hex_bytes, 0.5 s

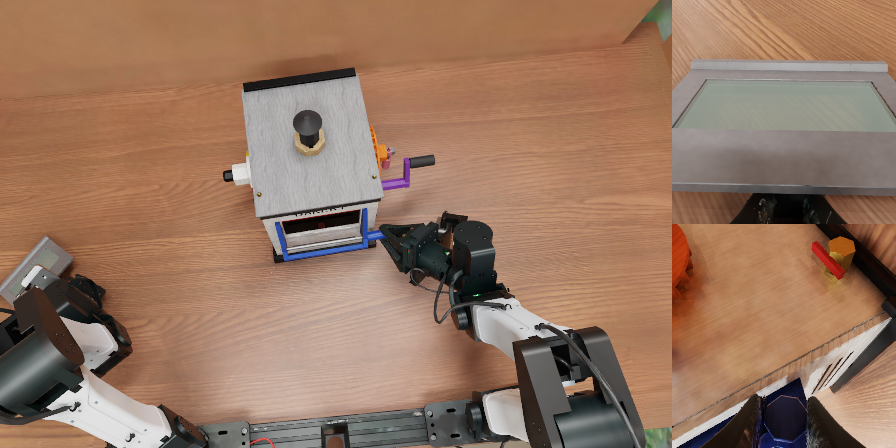R 82 840 279, -74 39 55, 8 86 -50, 16. L -548 931 201, -74 48 48, 54 -1 84, 16. Camera 947, -1 94 34, 100 1 0

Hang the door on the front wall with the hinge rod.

89880677B800800800FFF93D9815E97016CA85BFFF
